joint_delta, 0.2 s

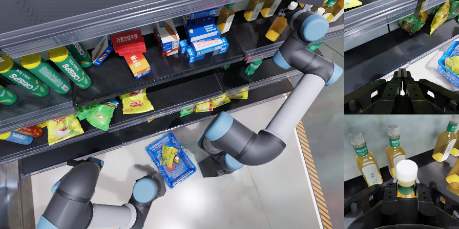R joints -236 -97 88 -136 -68 -15, 511 -611 1231, 73 -42 -54, -50 -86 0, 25. L joints -129 -65 137 -169 -128 78, 284 569 629, 53 -31 -78, -50 -87 0, 1. Camera 0 104 1894, 31 -10 -95, -31 -95 0

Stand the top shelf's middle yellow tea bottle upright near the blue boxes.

R497493502502503498475 L500500500500500500499
